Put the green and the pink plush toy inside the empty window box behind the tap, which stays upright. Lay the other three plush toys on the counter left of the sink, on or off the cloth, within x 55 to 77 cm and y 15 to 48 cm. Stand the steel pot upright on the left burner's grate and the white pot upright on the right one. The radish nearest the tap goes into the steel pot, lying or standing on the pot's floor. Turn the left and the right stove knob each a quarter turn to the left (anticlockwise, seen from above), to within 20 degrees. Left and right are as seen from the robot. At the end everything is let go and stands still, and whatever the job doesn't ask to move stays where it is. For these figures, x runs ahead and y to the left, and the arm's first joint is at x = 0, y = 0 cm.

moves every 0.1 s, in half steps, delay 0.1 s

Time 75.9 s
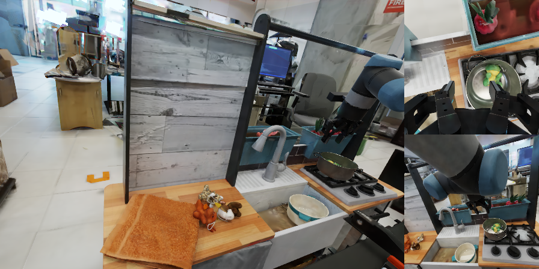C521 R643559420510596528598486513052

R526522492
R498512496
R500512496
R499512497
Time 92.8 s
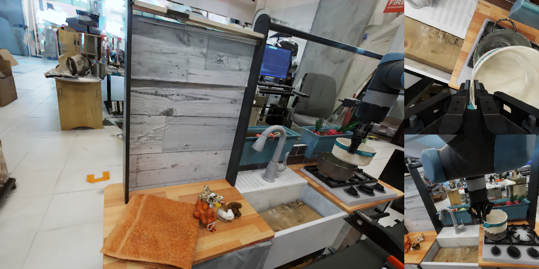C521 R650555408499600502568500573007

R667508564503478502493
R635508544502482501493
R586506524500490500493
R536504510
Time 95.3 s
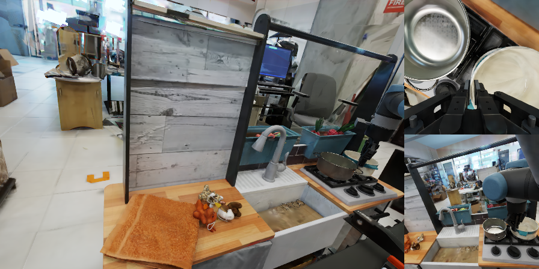C521 R673575423498600503558499581007

R500498500500500500514
R501498498500500500505
R501472498
R501448498
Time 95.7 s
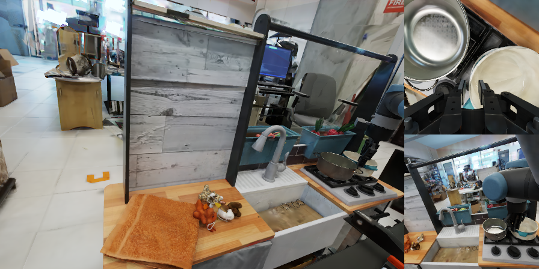C521 R673574423498600503558499581021

R495436501503508502519
R485444505506514506519
R456442518511524509519
R433436530512528512506
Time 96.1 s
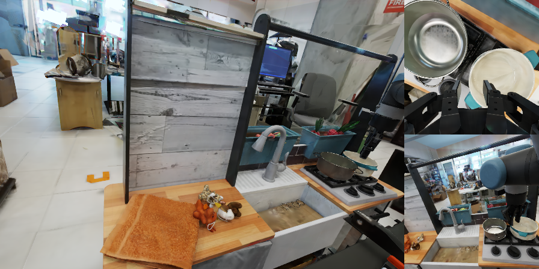C521 R671563425495600507564497576040

R414432537515532514500
R413432539517534515500
R414432541517536515500
R414432541517536515500
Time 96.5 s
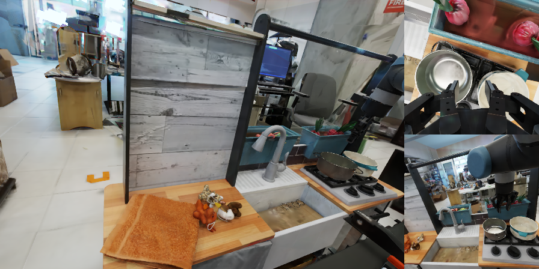C521 R655550432490598519580497560040

R414432541517536515500
R414430541517536515500
R431444533513530513500
R448458524511522509500
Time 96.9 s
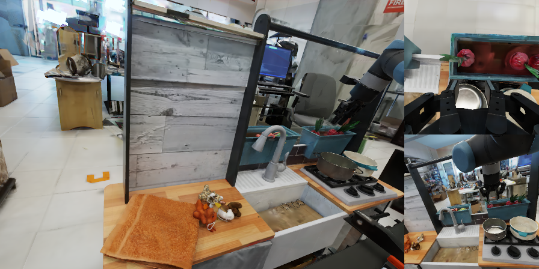C521 R640538440487594532591499541040

R474478512507510504500
R486492503
R497500498
hold
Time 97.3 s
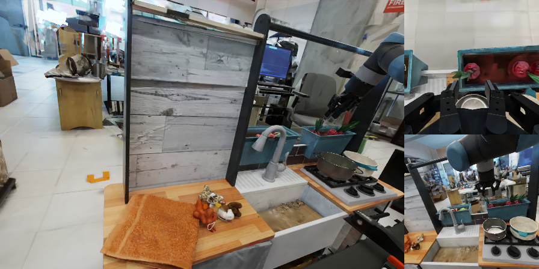C521 R637535441486593535593500537040

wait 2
R490506497505502489500
R484510492509506477500
R478516489512508468500
R482516491512508468500
R486522501509504477500
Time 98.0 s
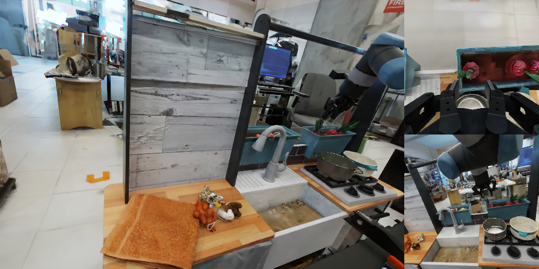C521 R634537440503591542593482532040

R493526508503502490500
R495534511
R497532510498500499500
R498530511
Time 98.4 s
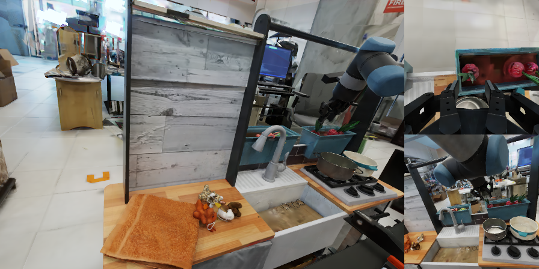C521 R633541441508590543592477531040

R501528510
R503526511
R501524510
R501524510
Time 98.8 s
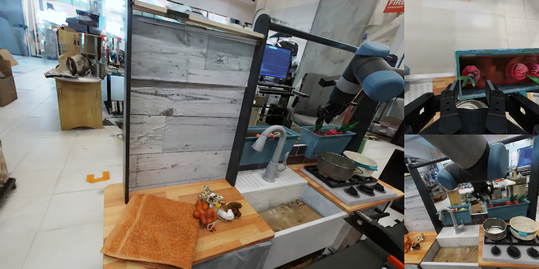C521 R633544443508590543592477531040

R500524507
R500522507
R501520505
R500520507
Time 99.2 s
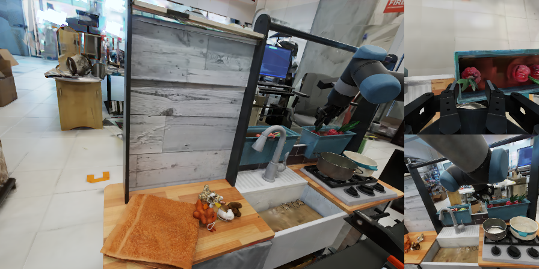C521 R633546444508590543592477531040

R501518503
R501516505
R502516504
R502518504
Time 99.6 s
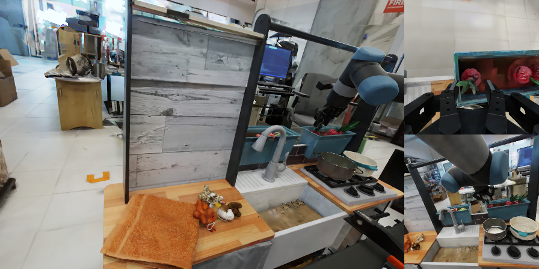C521 R633547445508590543592477531040

R502518501
R501516503
R501516503
R502516504
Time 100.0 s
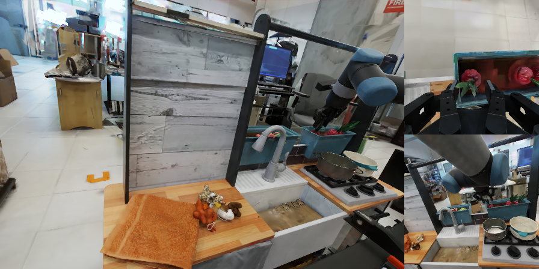C521 R633547446508590543592477531040

R502516504
R502516504
R501516503
R501518503
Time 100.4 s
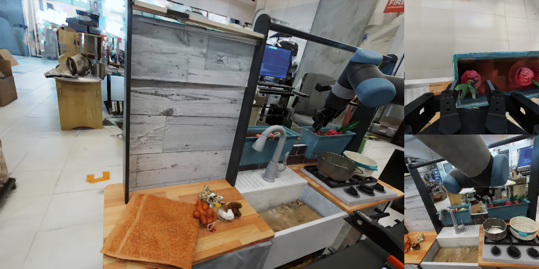C521 R633548446508590543592477531040

R501516503
R502518504
R502516504
R502514501
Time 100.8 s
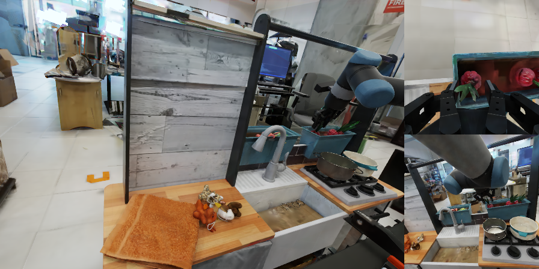C521 R633549447508590543592477531040

R502512501
R503512499
R502512501
R501512498
R501508498
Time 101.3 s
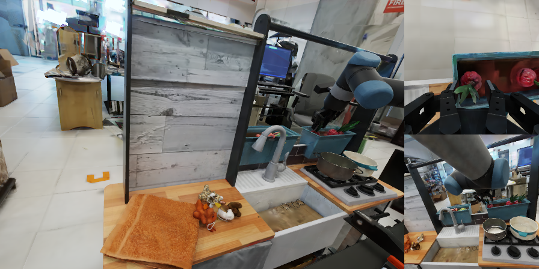C521 R633550447508590543592477531040

R501504498
hold
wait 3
R500502500500500500460
R500500500500500500460
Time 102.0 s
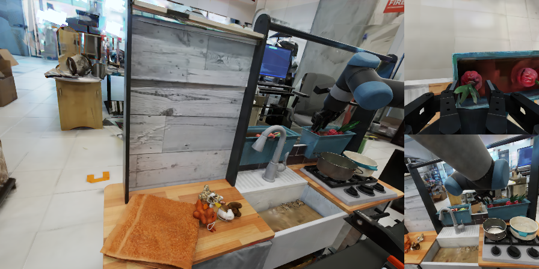C521 R633551447508590543592477531039

R500500500500500500461
R500500500500500500476
R500500500500500500491
R500500500500500500491
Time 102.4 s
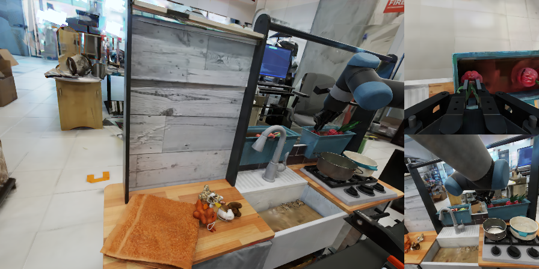C521 R633551447508590543592477531009

R500476500500500500491
R500452500
R507418485
R513398471
R524400442
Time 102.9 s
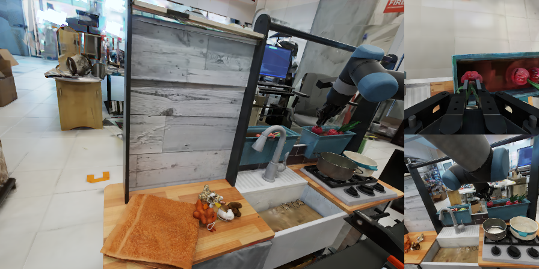C521 R634540444508590542592477532009

R531416423
R529440429
R524452449
R512472477
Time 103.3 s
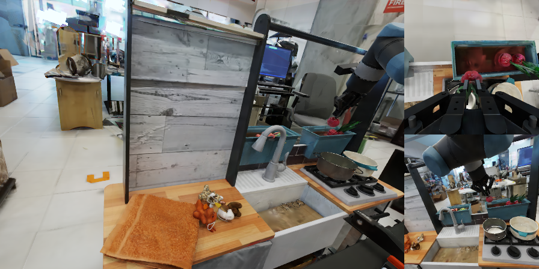C521 R639530432508590542592477532009

R505480491
R502488501
R502488501
R500488500
R499488502
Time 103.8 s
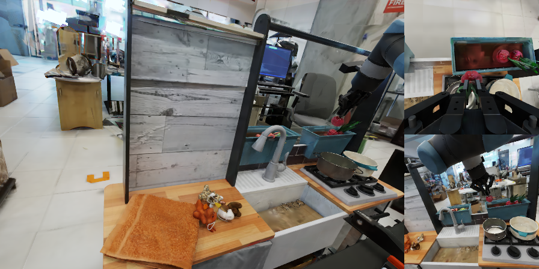C521 R639528431508590542592477532009

R499492502
R500496500
R500496500
hold
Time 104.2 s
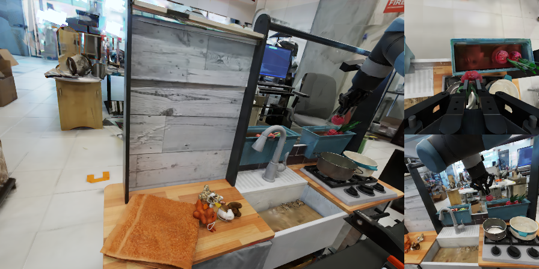C521 R639527431508590543592477532009

hold
hold
R505522499
R516578493
R529650480
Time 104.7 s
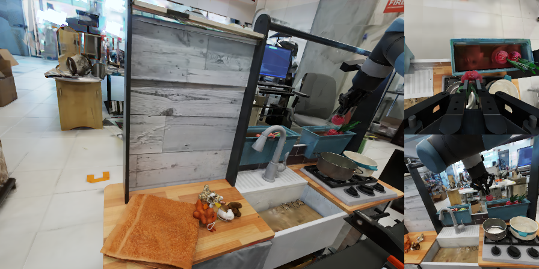C521 R640531431508590543592477531009

R536704461
R536714445
R528688438
R518630450
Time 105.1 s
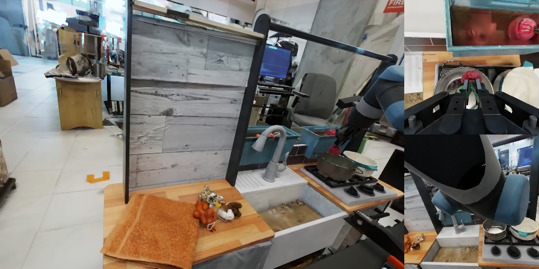C521 R646565423508590544592476531009

R508566472
R502526489
R499514495
R500514496
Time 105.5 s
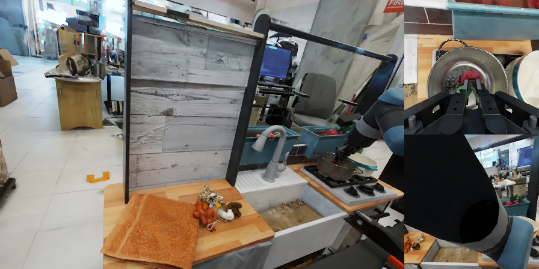C521 R647573420508590543592477531009

R499508497
R501504498
hold
hold
R498502499500500500525
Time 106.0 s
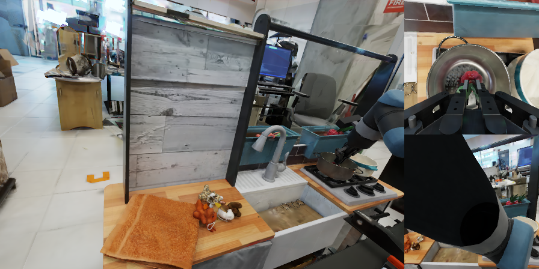C521 R647574420508590543592477531009

R498500499500500500525
R500500500500500500525
R500500500500500500515
R496480491
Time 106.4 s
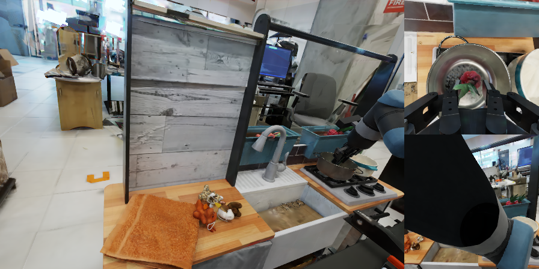C521 R647574420508590543592477531034

R495460481
R495426466
R494406459
R511390455501500498540
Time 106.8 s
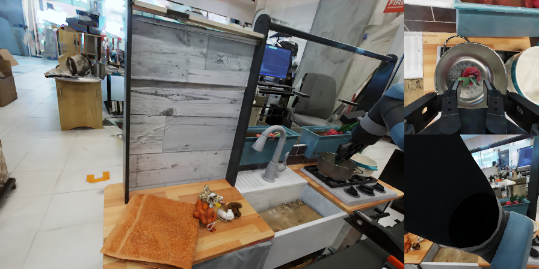C521 R646564414508590543592477531034

R526390457501500498540
R542396462500500500540
R547402465500500500537
R540422473500500500524
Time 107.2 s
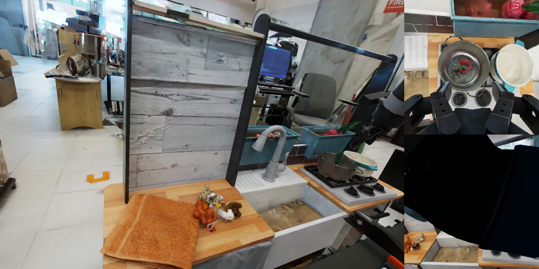C521 R652546407508590543592477532074

R531440479502500501512
R515468490
R508484495
R501494498
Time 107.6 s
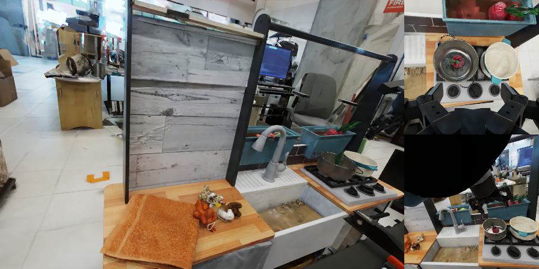C521 R656539404508590543592477531085

R501494498
R502494501
R502494501
R500494500
R500496500
hold
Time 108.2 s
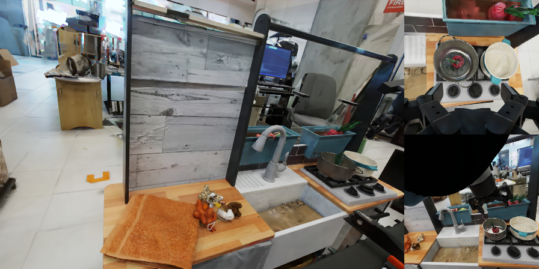C521 R656539404508590543592477531085

hold
hold
hold
hold
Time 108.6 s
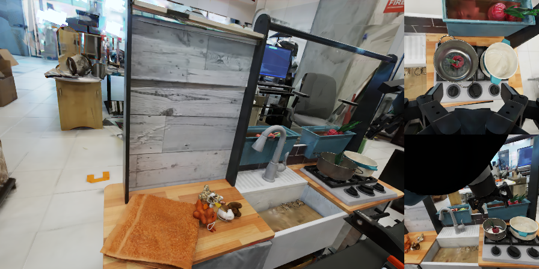C521 R656539404508590543592477531085

hold
hold
hold
hold
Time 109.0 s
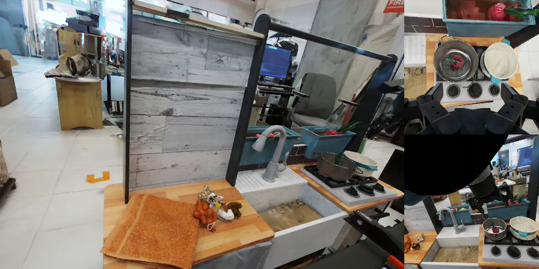C521 R656539404508590543592477531085

hold
hold
hold
hold
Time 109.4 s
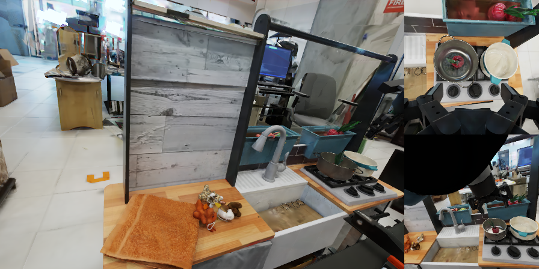C521 R656539404508590543592477531085

done
